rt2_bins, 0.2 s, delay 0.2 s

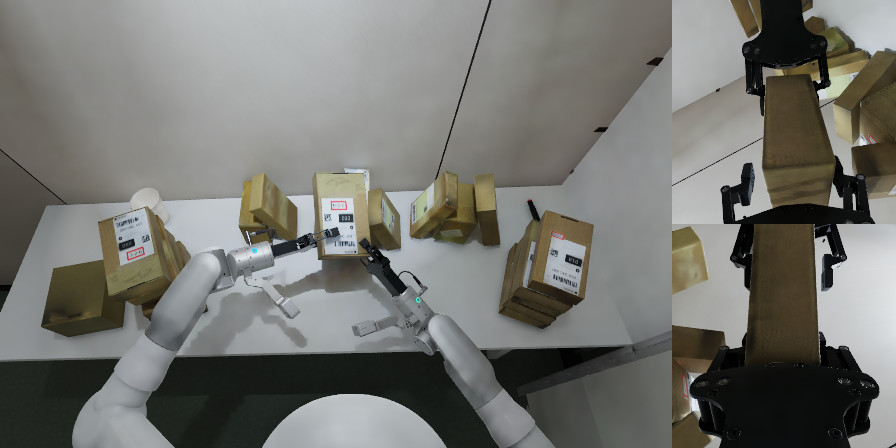R 498 -21 237, 66 64 39, -25 -30 92, 48. L 509 57 270, 40 -90 -19, 25 30 -92, 70. Camera 105 -3 1030, 50 5 -87, 2 -100 -4

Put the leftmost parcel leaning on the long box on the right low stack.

0 128 128 128 128 128 128 246 123 140 130 128 128 128 0
